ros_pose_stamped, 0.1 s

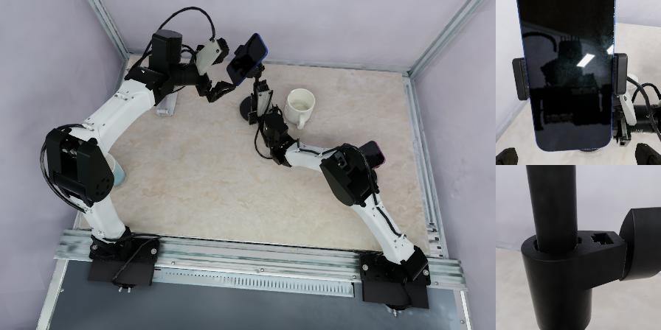R 534 45 82, 93 37 -3, 37 -93 0, 16. L 483 135 251, 45 -77 -44, -88 -46 -10, 91. Camera -39 38 883, 36 2 -93, 7 -100 1
right_pose: {position: {x: 0.5344, y: 0.0451, z: 0.0824}, orientation: {x: -0.705, y: -0.133, z: -0.684, w: 0.131}}
right_gripper: {position: 0.0155}
left_pose: {position: {x: 0.4825, y: 0.1348, z: 0.2515}, orientation: {x: 0.711, y: -0.464, z: 0.472, w: 0.236}}
left_gripper: {position: 0.0909}

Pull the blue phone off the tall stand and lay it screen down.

right_pose: {position: {x: 0.5344, y: 0.0452, z: 0.0769}, orientation: {x: -0.711, y: -0.134, z: -0.678, w: 0.127}}
right_gripper: {position: 0.0000}
left_pose: {position: {x: 0.4872, y: 0.1256, z: 0.2567}, orientation: {x: 0.701, y: -0.465, z: 0.488, w: 0.235}}
left_gripper: {position: 0.0920}
